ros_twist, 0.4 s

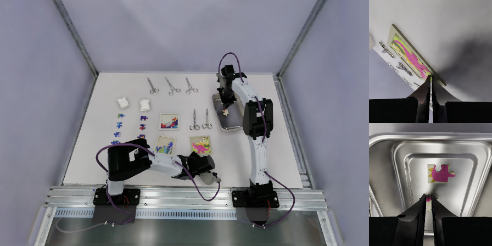R 486 -210 30, 26 5 -96, 23 -97 1, 6. L 205 -48 14, 58 -33 -74, -50 57 -65, 0. Camera -176 0 942, 52 1 -86, 2 -100 0

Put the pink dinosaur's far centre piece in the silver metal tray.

right_twist: {linear: {x: -0.001, y: -0.002, z: 0.000}, angular: {x: 0.00, y: 0.00, z: 0.00}}
right_gripper: {position: 0.000}
left_twist: {linear: {x: 0.000, y: -0.001, z: 0.000}, angular: {x: 0.00, y: 0.00, z: 0.00}}
left_gripper: {position: 0.000}
